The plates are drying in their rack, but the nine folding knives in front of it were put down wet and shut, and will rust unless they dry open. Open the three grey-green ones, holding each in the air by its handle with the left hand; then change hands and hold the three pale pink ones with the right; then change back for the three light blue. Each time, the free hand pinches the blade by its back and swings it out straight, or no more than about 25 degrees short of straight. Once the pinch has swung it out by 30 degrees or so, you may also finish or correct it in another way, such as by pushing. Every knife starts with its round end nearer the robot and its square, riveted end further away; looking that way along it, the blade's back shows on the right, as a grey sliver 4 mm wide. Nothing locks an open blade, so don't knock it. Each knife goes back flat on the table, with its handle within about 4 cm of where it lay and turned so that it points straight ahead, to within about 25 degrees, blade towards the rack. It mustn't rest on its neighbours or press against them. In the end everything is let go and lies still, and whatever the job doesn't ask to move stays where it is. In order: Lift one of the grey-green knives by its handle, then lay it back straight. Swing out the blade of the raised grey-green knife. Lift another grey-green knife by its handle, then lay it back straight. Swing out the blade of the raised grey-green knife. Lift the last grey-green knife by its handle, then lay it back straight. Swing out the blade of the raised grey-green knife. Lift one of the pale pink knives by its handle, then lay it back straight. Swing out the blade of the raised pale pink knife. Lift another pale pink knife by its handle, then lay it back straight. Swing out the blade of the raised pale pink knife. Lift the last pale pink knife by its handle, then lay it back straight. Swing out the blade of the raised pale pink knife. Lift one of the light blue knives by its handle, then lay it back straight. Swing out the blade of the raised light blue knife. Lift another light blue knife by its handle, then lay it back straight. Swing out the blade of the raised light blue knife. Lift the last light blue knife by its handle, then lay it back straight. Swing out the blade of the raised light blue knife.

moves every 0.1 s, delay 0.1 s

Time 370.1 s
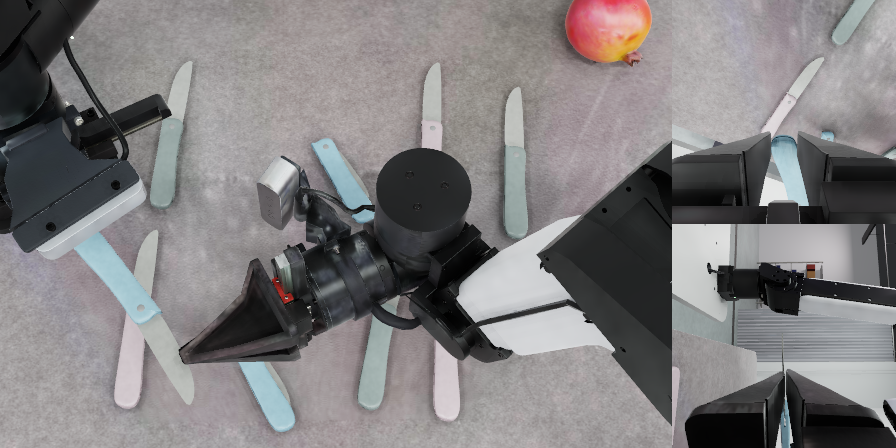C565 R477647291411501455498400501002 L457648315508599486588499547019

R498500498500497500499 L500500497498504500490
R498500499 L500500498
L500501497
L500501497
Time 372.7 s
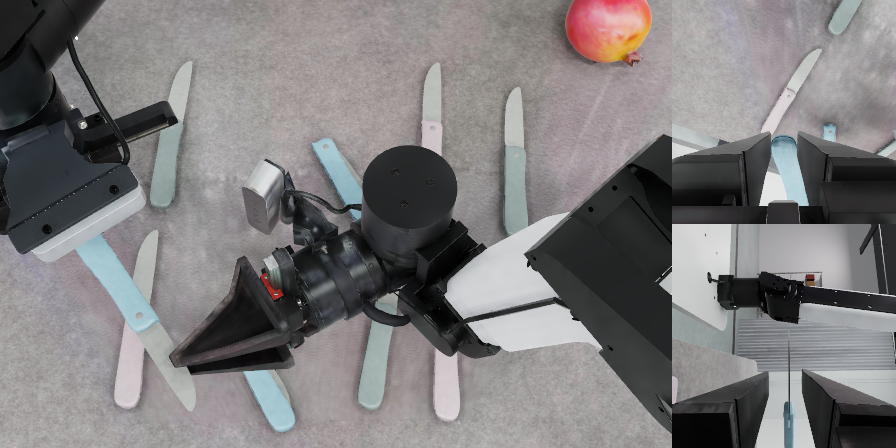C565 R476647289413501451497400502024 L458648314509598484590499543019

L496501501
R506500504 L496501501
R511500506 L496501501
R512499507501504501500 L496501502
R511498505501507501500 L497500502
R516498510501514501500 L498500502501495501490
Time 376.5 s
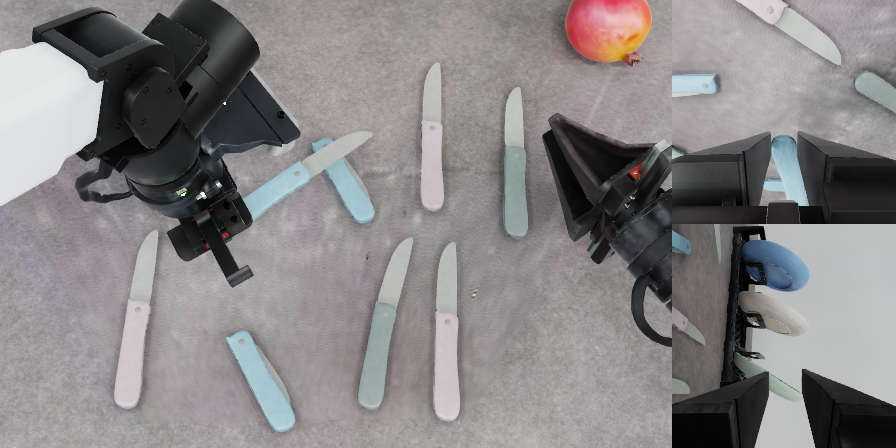C565 R544645336443502582500400503024 L480666323516599506450503586019

R500498499 L509510512503476500490
R500498499 L509510512503476500490
R499498499 L509510512503476500490
R499498499 L509510512504477500490
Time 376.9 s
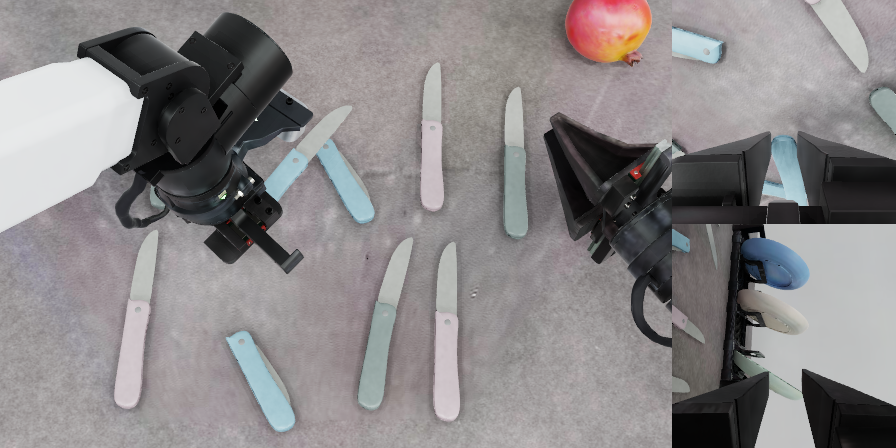C565 R544645336444502583500400502024 L484670325513599509427503568019

R499498499 L508509512504477500490
R499498500 L507508512504476500490
R499498500 L505506511504477500490
R500498500 L504504511504479501490
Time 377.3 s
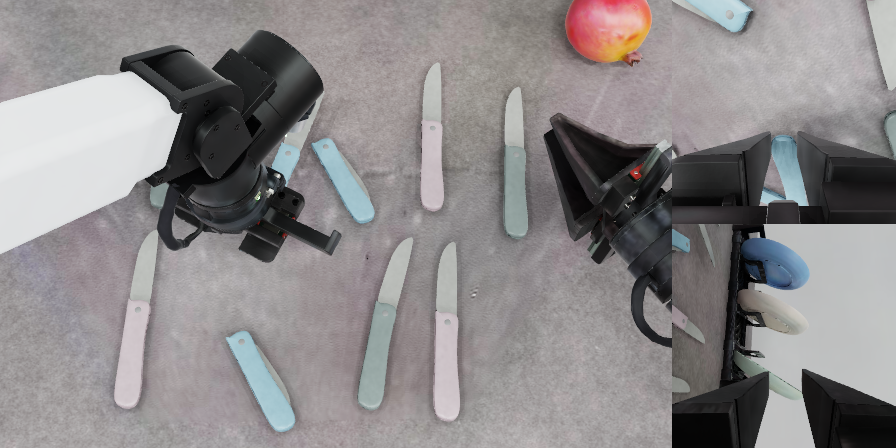C565 R544645336444502583500400502024 L487674326509599512411503545019

R500498500 L503503510504484501490
R499497499 L501502509503488501490
R499497499 L500503508503492501490
R499498500 L499505507504495501490
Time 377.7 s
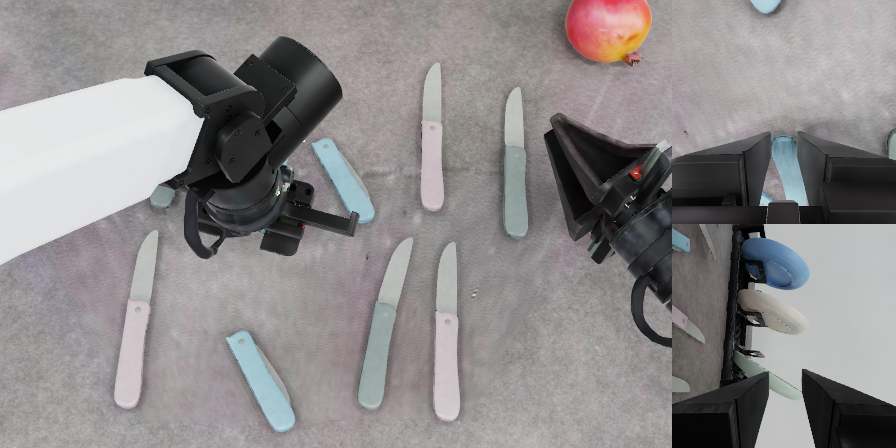C565 R544645336444502583500400502024 L488675327507599514404503528019

L499507507504497501490
R499498499 L499507508504499501490
R499498499 L499505508504499501490
R499498500 L499504508504499501490
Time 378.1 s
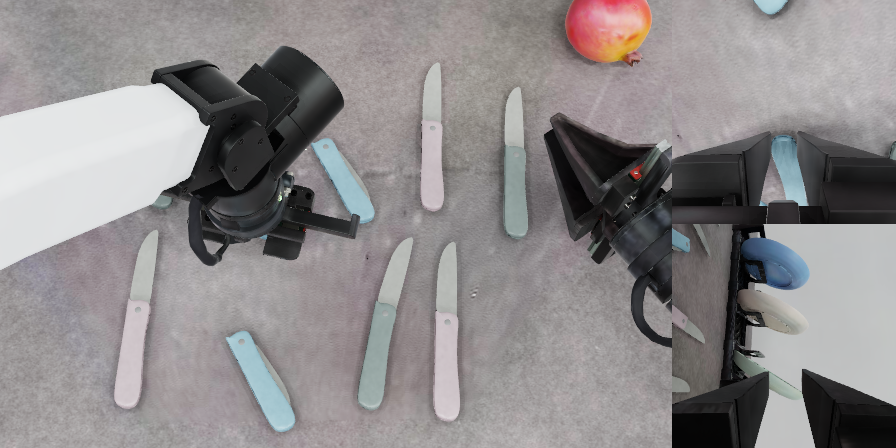C565 R544645336444502583500400502024 L488678327506599514403502525019

R500498500 L499504508504499501490
R500498500 L499503508504500501490
R499498499 L499502508504500501490
R499498500 L499501508504500501490
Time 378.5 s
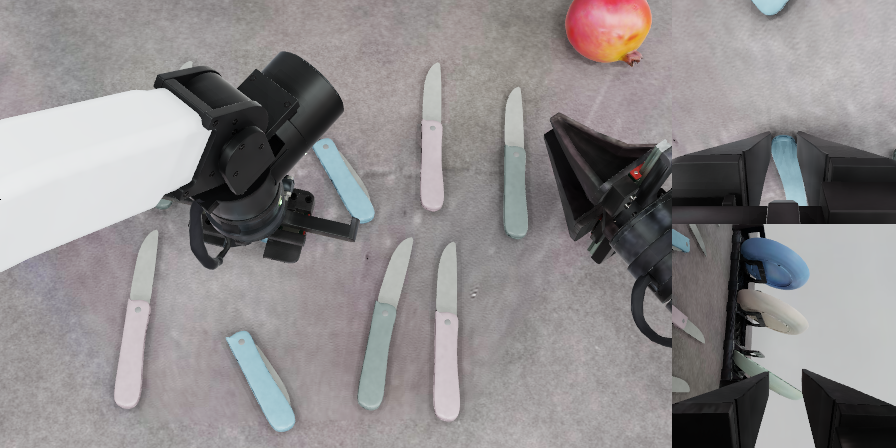C565 R544645336444502583500400502024 L488679327506599514403502525019

R499498500 L499501508504500501490
R499498499 L499501508504500501490
R499498499 L499500508504500501490
R500498500 L499500507503500501490
